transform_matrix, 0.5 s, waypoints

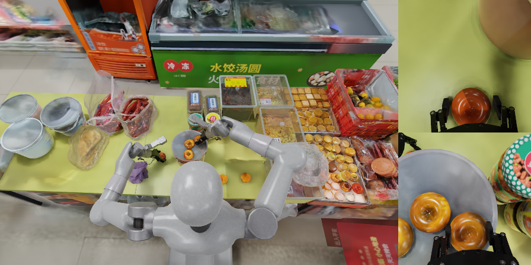R 501 23 193, 25 43 -87, 86 -50 0, 53. L 461 277 19, 30 -40 -86, -80 -60 1, 70. Camera -121 -10 1284, 52 3 -85, 4 -100 -1
right matrix: 0.435 0.865 0.250 0.501 0.748 -0.502 0.434 0.023 0.501 -0.002 -0.865 0.193; gripper: 0.053
left matrix: 0.525 -0.797 0.299 0.461 -0.687 -0.604 -0.403 0.277 0.502 0.006 -0.865 0.019; gripper: 0.070

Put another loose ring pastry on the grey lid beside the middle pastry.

right matrix: 0.430 0.868 0.249 0.502 0.748 -0.496 0.440 0.023 0.506 -0.003 -0.863 0.192; gripper: 0.068
left matrix: 0.524 -0.795 0.304 0.461 -0.686 -0.606 -0.403 0.277 0.505 0.002 -0.863 0.017; gripper: 0.011
